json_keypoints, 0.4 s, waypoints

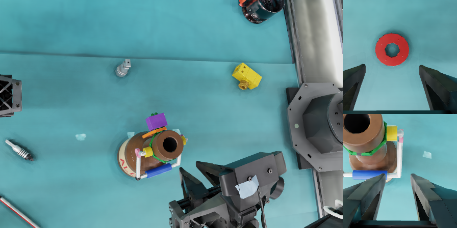R -85 -66 138, 66 15 -74, 25 -97 2, 25. L 57 257 53, 26 -3 -96, -1 -100 3, 56. Camera -114 199 696, 19 -38 -90, -9 -92 37
{"right": {"points": [-163.8, -84.0, 226.5, -90.9, -43.8, 137.2, -79.4, -87.3, 138.3]}, "left": {"points": [25.2, 260.6, 168.5, 56.1, 219.1, 53.7, 57.2, 295.4, 51.8]}}

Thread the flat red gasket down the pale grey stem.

{"right": {"points": [-163.7, -84.2, 226.3, -90.9, -43.4, 137.1, -79.2, -87.9, 138.1]}, "left": {"points": [25.9, 262.5, 164.7, 57.0, 222.6, 49.3, 57.6, 299.7, 48.6]}}
